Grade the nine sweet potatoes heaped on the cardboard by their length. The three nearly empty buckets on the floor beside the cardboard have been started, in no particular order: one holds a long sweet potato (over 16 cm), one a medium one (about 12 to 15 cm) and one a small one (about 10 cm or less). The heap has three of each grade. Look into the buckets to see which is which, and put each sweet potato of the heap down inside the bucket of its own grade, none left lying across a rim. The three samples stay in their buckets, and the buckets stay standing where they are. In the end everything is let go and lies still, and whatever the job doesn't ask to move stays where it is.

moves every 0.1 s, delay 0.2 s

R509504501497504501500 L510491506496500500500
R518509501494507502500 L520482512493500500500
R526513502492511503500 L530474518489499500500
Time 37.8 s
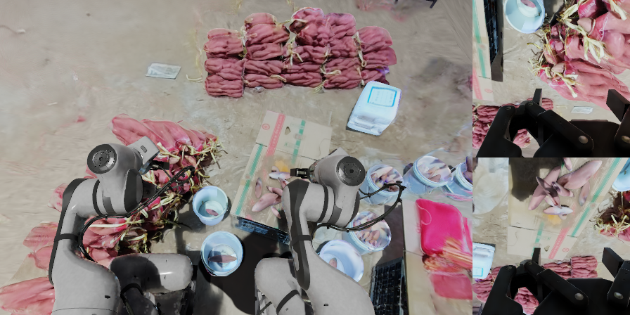C557 R571702363501589545400497508088e547655216 L428699369502588547400499506089e437655220

R526509502493510502500 L527476518490499500500
R529508503492511501500 L529474521489499500500
R532507504491511501500 L530474522488498500500
R535508504489513502500 L534470523486498499500
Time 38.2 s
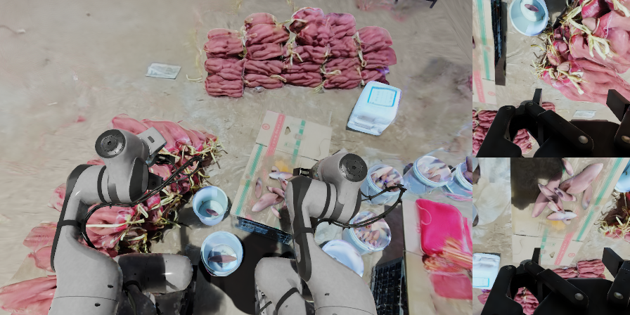C557 R574706363501591541401494515088e546651219 L435694372501591541400498507089e436649226

R530506503491510501500 L528474519489498499500
R531507503490511501500 L529473521489498499500
R532508502490512501500 L531472521488498499500
R536509501489513502500 L535468522487498499500
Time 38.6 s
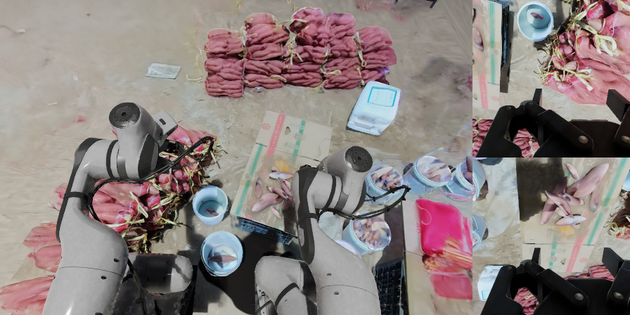C557 R581709364502594534403493525088e545645226 L442688377501595532400498507089e437641237

R530505501491510501500 L528474518489498500500
R531506501490510501500 L529473520489498500500
R532507502490511501500 L531472521488498500500
R535508501489513502500 L535468522487498499500
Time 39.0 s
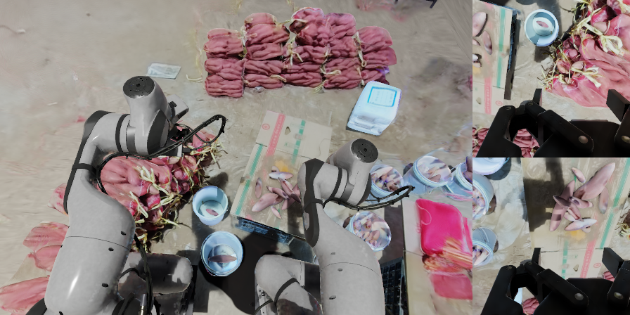C557 R589713364503597526407493536088e545639236 L451680382500598522400498506089e438634250

R530506501491511501500 L529473519490498499500
R531506502490511501500 L530472521489498499500
R532507502489511501500 L532471521488498499500
R533507501489512502500 L534468521488498500500
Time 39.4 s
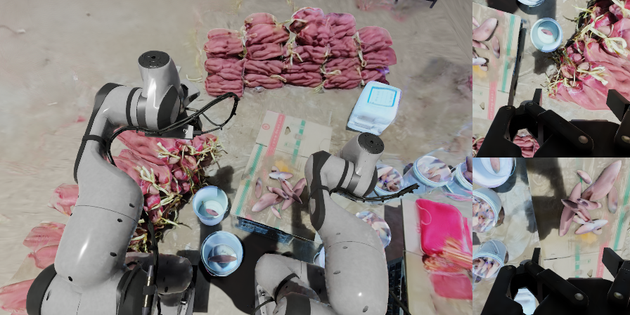C557 R595717365502598518411494545088e546635244 L459674387500599512400499506089e440630263

R529505501491510501500 L529472520490498500500
R527505501491509501500 L527475519491498500500
R524503501492508501500 L523478517491498500500
R523502500493508500500 L521478514492499499500
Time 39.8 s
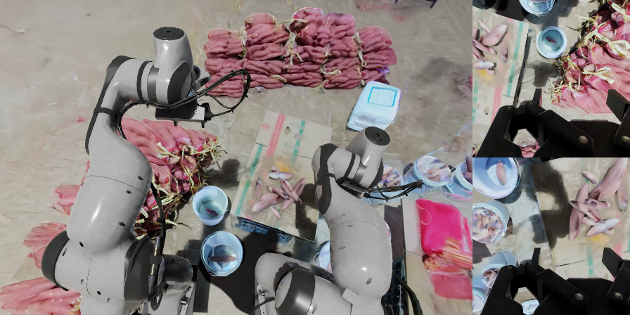C557 R602720366501599510416495554088e548632253 L466667391499600503400499506089e441628276

R521501500493507500500 L519480512493499499500
R519500499494506500500 L517482511495499499500
R516499499495505500500 L515484508496498500500
R515498498495505500500 L513486507496498500500
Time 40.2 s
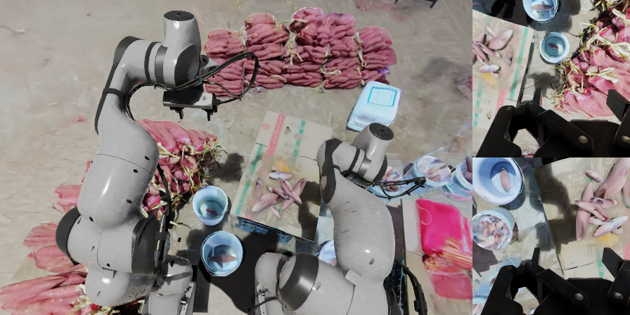C557 R606722366500600505419497559088e550630259 L471663395499600496400499506089e443628287

R514498498496505500500 L512486505496498500500
R513498498496504500500 L511487505496499500500
R513498498496504499500 L511487505497499500500
R511497498496503499500 L509489504
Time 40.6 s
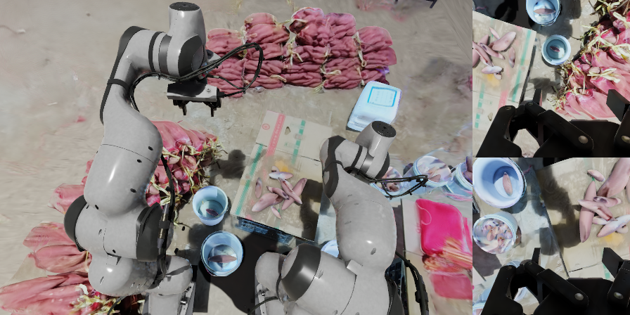C557 R608723366499600503421498561088e551629262 L473661396499600494400500505089e443629292

R509496498497503499500 L507491503
R508495497497502499500 L505493501
R508495497498502499500 L504494500
R507495496 L504494499
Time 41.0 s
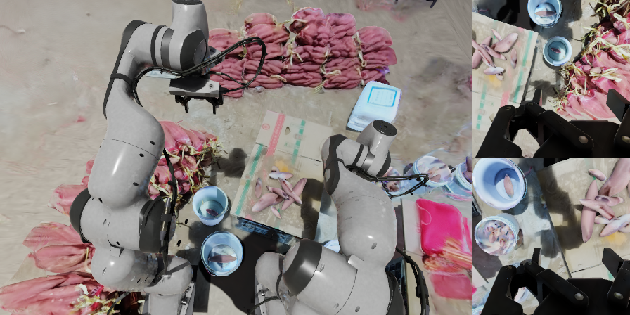C557 R609723367499600502422498562088e552629264 L475660397499600492400500506089e444630296

R507495496 L503495500
R506496497 L502497500
R504497499
R502499500
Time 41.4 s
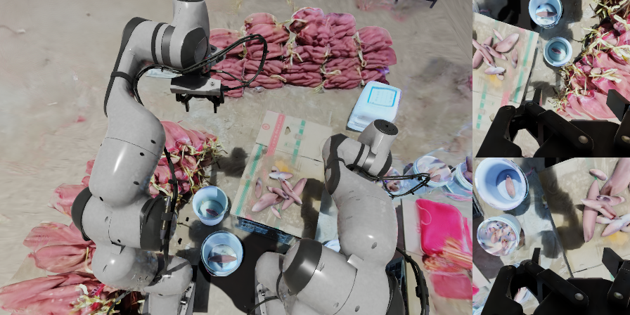C557 R610722366500600501423499563088e552629264 L476658397499600491400500505089e444630297

hold
hold
hold
hold
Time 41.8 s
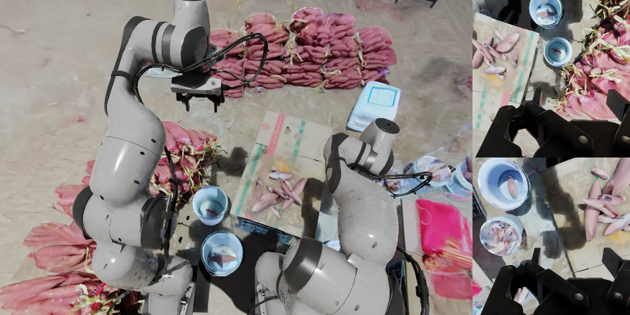C557 R611722366500600500423500564088e552629264 L476658397500600491400500504089e444630298

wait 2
R498502502500498500500e500500501
R495509506500493500500e501499505
R489521512499485499500e502499512
R483535518499475499500e504498519
R477549524500467499500e506498526
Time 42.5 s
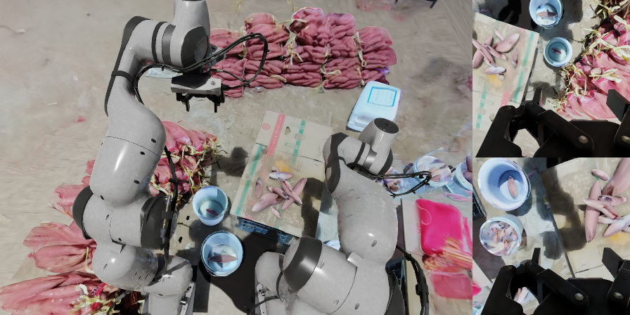C557 R610723366500600499421501561088e552629266 L476658397500600491400500504089e444630298

R471561527501460500500e507498531
R464569526501455500500e507499534
R459573523501452501500e507500536
R455573519501451502500e506501537
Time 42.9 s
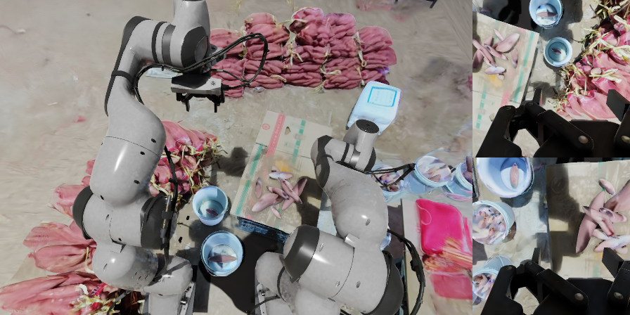C557 R604735372502600497406503535088e553628273 L476658397500600491400500504089e444630298

R454570514502452503500e505503536
R454565509502454504500e504503533
R457558505502458504500e503504529
R463549501503464504500e503504524
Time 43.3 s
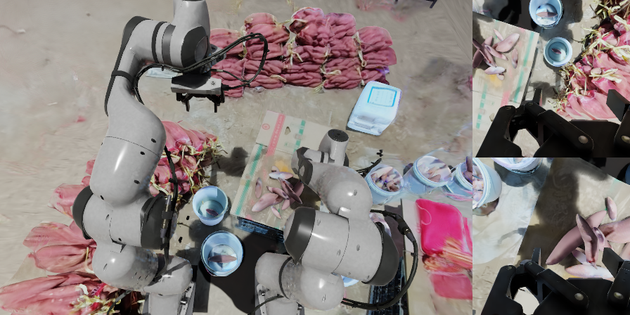C557 R592756377503600495401503488088e555629284 L476658397500600491400500504089e444630298

R470538500503471503500e502503518
R478526499504479503500e501502511
R486514500504488502500e500501504
R492505500504493502500
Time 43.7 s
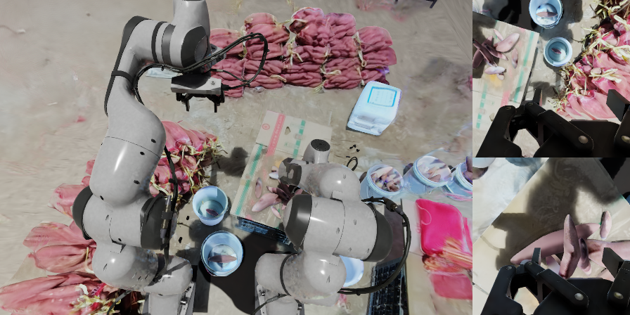C557 R582770377502600495411500454088e556630293 L476658397499600491400500504089e444630298

R495501501504497502500
R496500501504498502500
R496500501504499502500
R497500501504499501500
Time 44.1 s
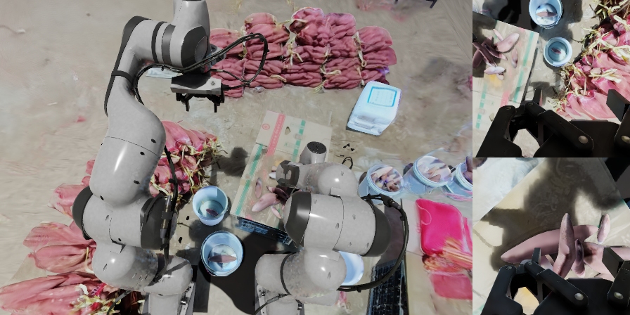C557 R581773377502600495414499448088e556630295 L476658397499600491400500504089e444630298

R497500499503499501500
R498499498
R498498498
R499497498
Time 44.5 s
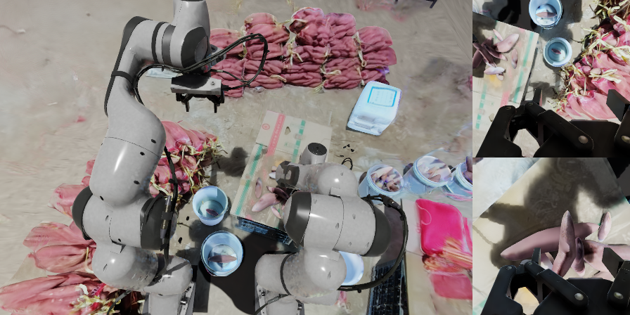C557 R580773378501600497415499447088e556630294 L475658397499600491400500504089e444630298

R500497499
R500498499
hold
hold
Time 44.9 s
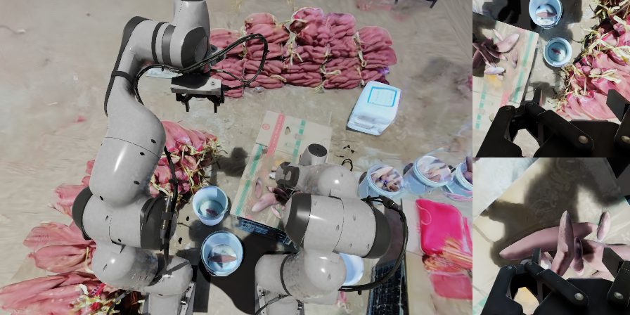C557 R580773377501600498415500447088e556630294 L475658397499600491400500504089e444630298

hold
hold
R500515499501496500484
R501530498501492501484
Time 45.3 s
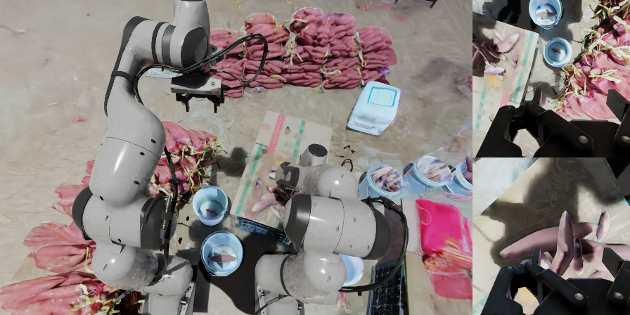C557 R580773377501600498415500447088e556630293 L475658397499600491400500504089e444630298

R501532498501493501486
R501533499500495501500
R502529502
R502527504
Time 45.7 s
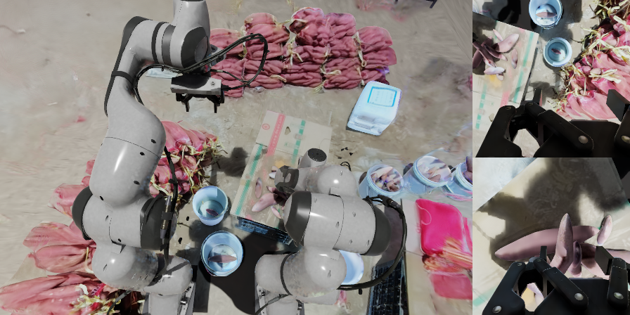C557 R579777376501600500418500443072e557631296 L475658397499600491400500504089e444630298

R502526504
R502526504
R501527504
R501523504
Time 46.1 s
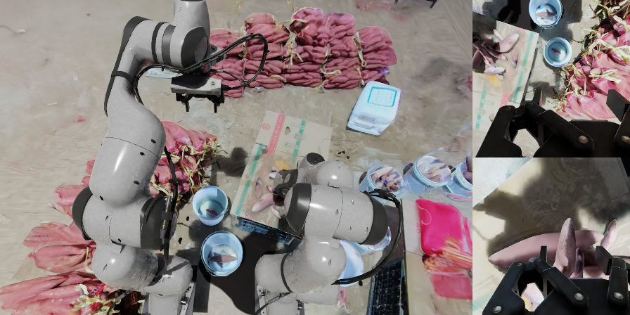C557 R579785376500600500419500441072e558633302 L475658397499600491400500504089e444630298

R501518505
R501513505499500500460
R502508506499500500460
R502506507500500500460
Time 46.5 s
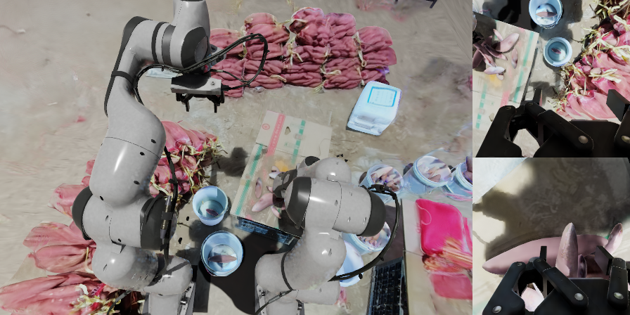C557 R579789375500600500419500441069e559634306 L476658397499600491400500504089e444630298

R502505507500500500460
R502505507500500500460
R501505506499500500462
R501505504499500500473
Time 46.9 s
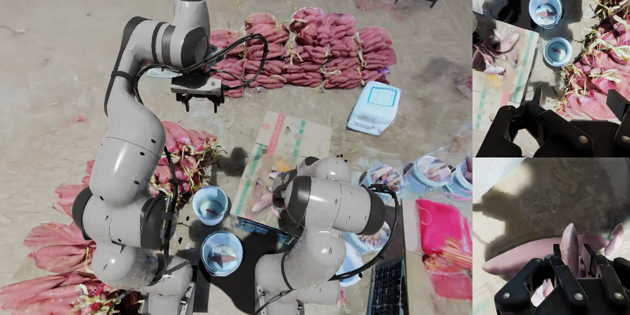C557 R580789375500600500419500441032e560634307 L476658397499600491400500504089e444630298

R500504503499500500473
R500504502499500500473
R499504501
R499503501
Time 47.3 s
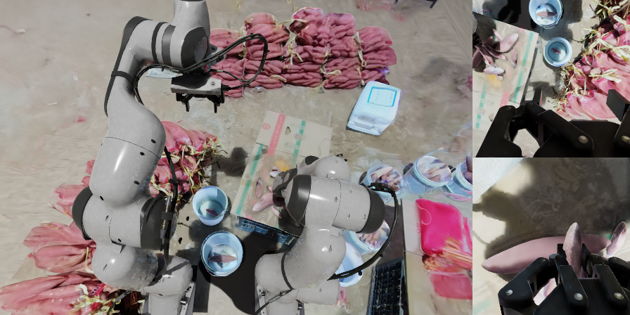C557 R580790376501600500419501441026e560635308 L476658397499600491400500504089e444630298

R499503500
R499503500
R499497500
R499491500
R499477500
R499463500
R499454500
R499448498
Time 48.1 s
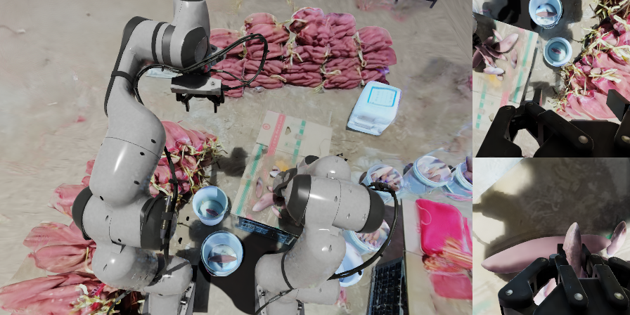C557 R580789377500600499419500441026e559634306 L476658397499600491400500505089e444630298

R498458495
R498470492
R498481491
R497489490
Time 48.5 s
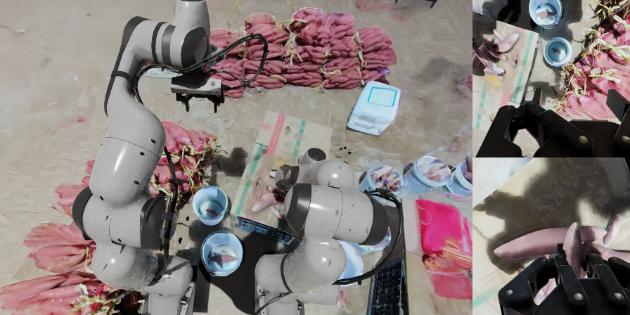C557 R580779379500600500419500441026e558632300 L476658397499600491400500505089e444630298

R497491489
R498492491
R499492493
R500494495
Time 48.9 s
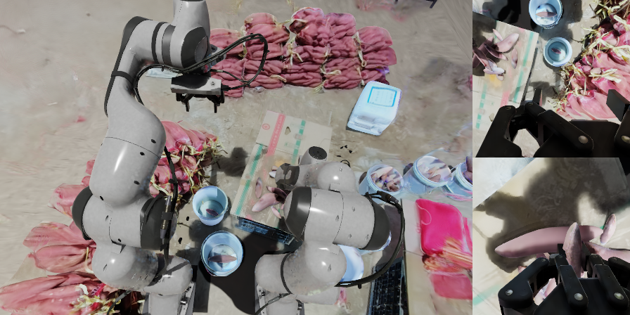C557 R580777378500600499419499441026e557631298 L476658397499600491400500505089e444630298

R500497497
hold
hold
R501502502
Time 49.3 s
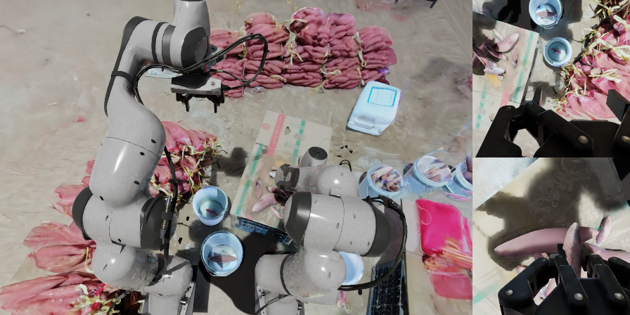C557 R580775376500600499419500441026e557630294 L476658397499600491400500505089e444630298

R501502502
R501502502
R501502502
R501502502
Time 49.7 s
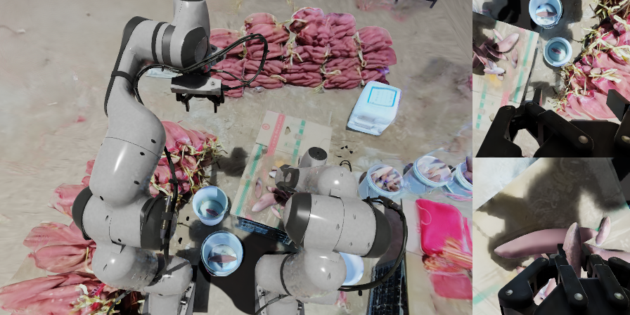C557 R580775376500600499419500441026e556630294 L476658397499600491400500505089e444630298

R501502502
R501502502
R501502502
R501502503
R501501503
R501500503
R501500503
R501500502
hold
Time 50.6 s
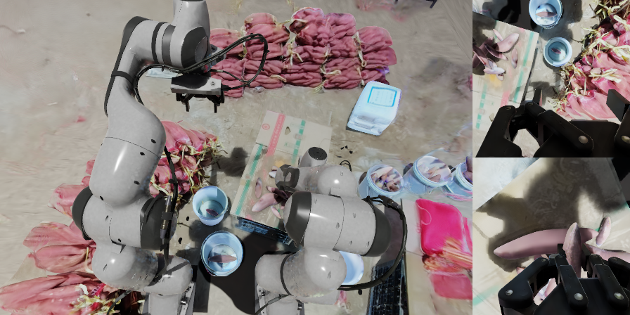C557 R580776376500600499419500441026e557630295 L476658397499600491400500505089e444630298

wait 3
R494501500499500501490e499500500
R479502499496500501490e497500503
R456504495492499502490e493501506
R428506488485499503490e488502509
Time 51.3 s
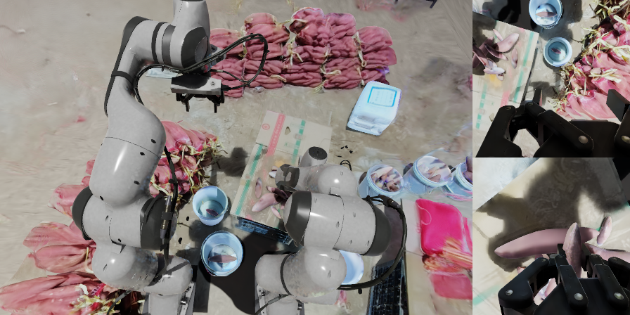C557 R580776377500600499419500441026e556630295 L476658397499600491400500505089e444630298

R405506478480499502490e482503512
R389503466475499499490e477503513
R382499451472499495490e472504513
R382494436471498490490e467505512
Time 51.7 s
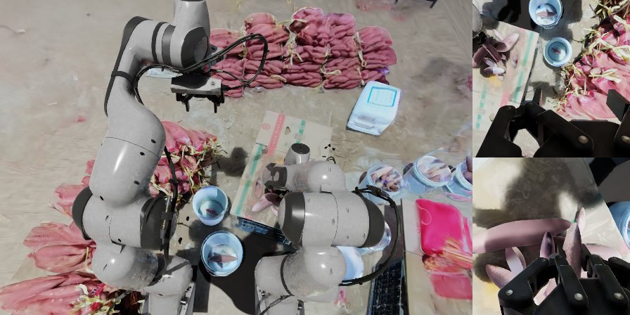C557 R560778373500599486420491440026e553631297 L476658397499600491400500505089e444630298

R389488423471497486490e464505509
R402483413472497481490e462506506
R418477408475496477490e462506502
R434473408479495474490e464506499
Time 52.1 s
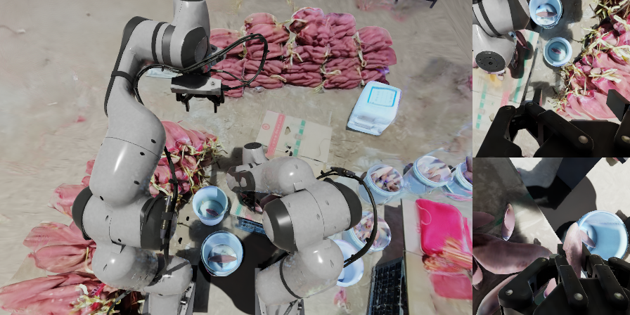C557 R526776354512591460421484440026e544632300 L476658397499600491400500505089e444630298

R450471414483495474490e467506496
R463471424487495476490e471505495
R474474438490497480490e477505495
R484479456492499486490e484503497
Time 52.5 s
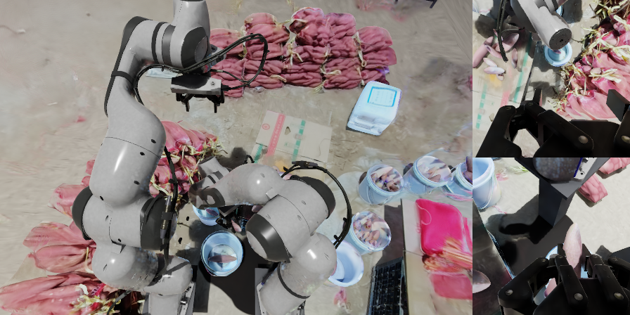C557 R506770328538575446423493436026e533633299 L476658397499600491400500505089e444630298

R491485473494501492490e491502499
R495490485495502496490
R497492490495503498490
R498492491496503499490
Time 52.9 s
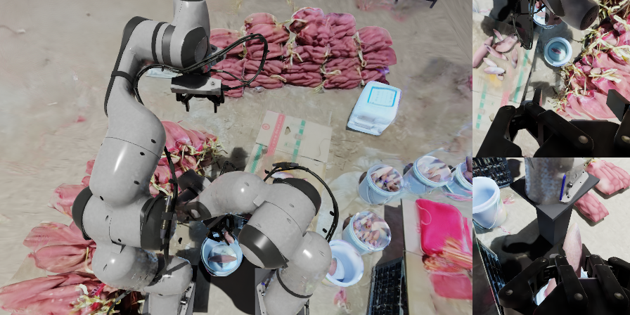C557 R501766317551567446426502433026e528634297 L476658397499600491400500505089e444630298

R497492491496503499490
R497492490496503499490
R497494491496503500490
R498496494498502500490
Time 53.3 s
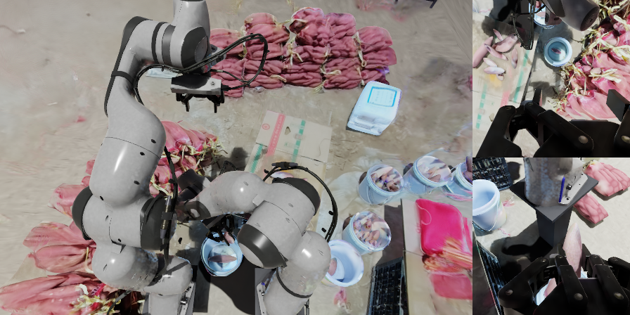C557 R501765316551566444425502433026e528634297 L476658397499600491400500505089e444630298

R499498497
hold
hold
hold
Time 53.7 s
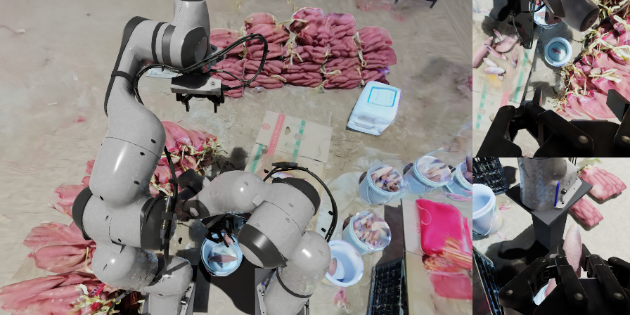C557 R500764315550564442424500435026e528635298 L476658397499600491400500505089e444630298

R498515498501502500490
R496530497501505501490
R495544496502507501490
R497542497502505501490
R498546496502506501490
R497548495503507502490
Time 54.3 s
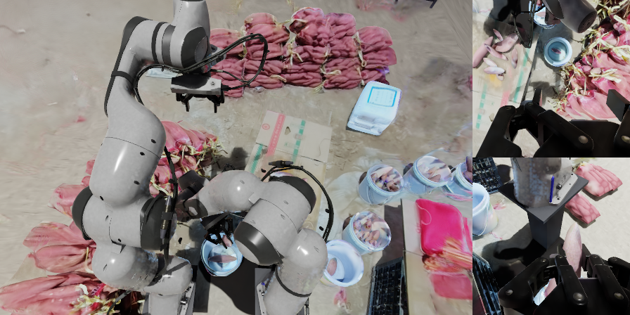C557 R499769314547564440421500438026e525636300 L476658397499600491400500505089e444630298

R496552495504508503490
R499542496504506502490
R500543496503506502490
R498545496504507502490
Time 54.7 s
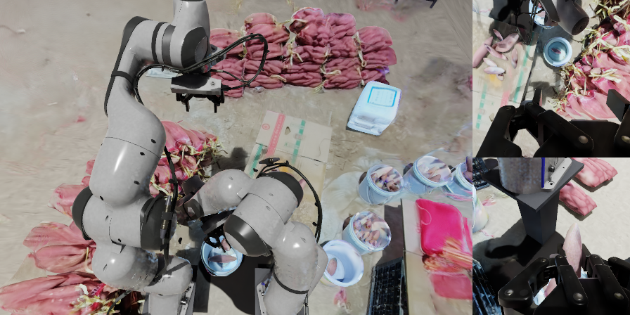C557 R497781312543566438418500443026e520640305 L476658397499600491400500505089e444630298

R497551495504508502490
R499541496503506502490
R500544495503506502490
R498546496503506502490
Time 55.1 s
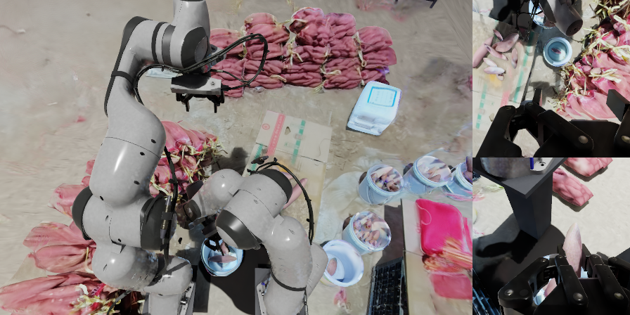C557 R495794311537568436413500450026e514646310 L476658397499600491400500505089e444630298

R496551496504507503490
R498541496503505502490
R499543497502503502490
R498545499
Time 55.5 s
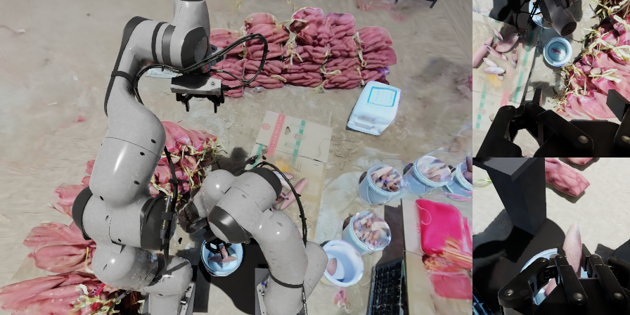C557 R495804310533569436411501455026e510651314 L476658397499600491400500505089e444630298

R497547501
R498552501
R498556500499499503490
R499555500499499503490
